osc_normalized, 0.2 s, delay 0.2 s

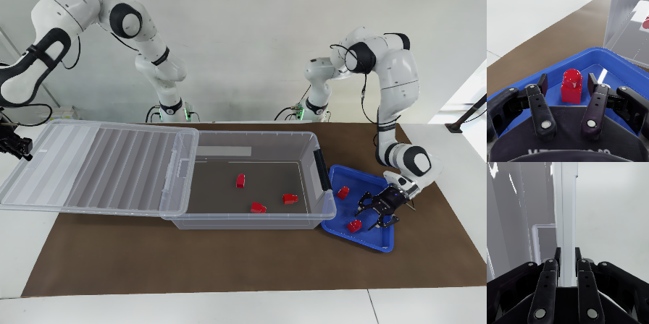R 536 -785 217, 1 -3 -100, -4 -100 3, 20. L 729 411 58, 47 -77 -42, -85 -52 -1, 58. Camera 1050 -68 864, -60 4 -80, 3 100 3

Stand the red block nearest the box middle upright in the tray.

[0.000, 0.000, 0.000, 0.000, 0.000, 0.000, 1.00, -0.070, -0.162, 0.247, 0.054, 0.089, 0.069, -0.30]
